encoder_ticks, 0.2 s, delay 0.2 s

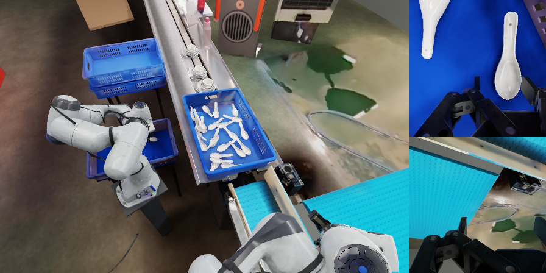R joints -3 -64 -8 -160 -4 127 -8, 354 -362 404, 52 0 -85, 0 100 0, 88. L joints -49 -75 132 -128 106 131 53, 187 688 -181, -3 1 -100, 79 62 -2, 59. Camera -19 -244 1051, 35 47 -81, 80 -59 0
2019,1324,1953,232,2007,3497,1956,88,1487,1193,3548,595,3253,3537,2656,59

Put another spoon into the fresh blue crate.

2019,1324,1953,232,2007,3497,1956,88,1462,1193,3541,599,3264,3524,2618,63
